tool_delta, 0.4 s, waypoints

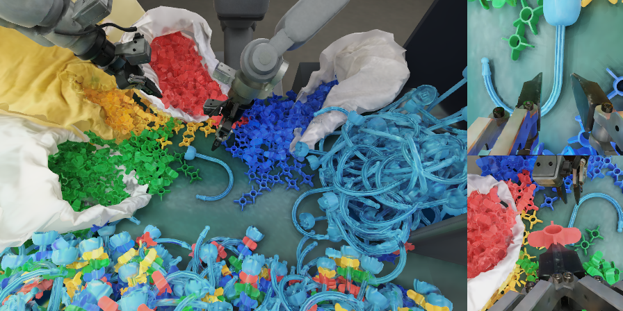R -178 484 405, 45 89 9, 16 1 -99, 2. L -55 676 372, -41 87 -26, 19 36 91, 28. Camera 757, 0 89 45, 100 0 0

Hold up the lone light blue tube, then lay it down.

R499501492499501501498 L508503513498502501499
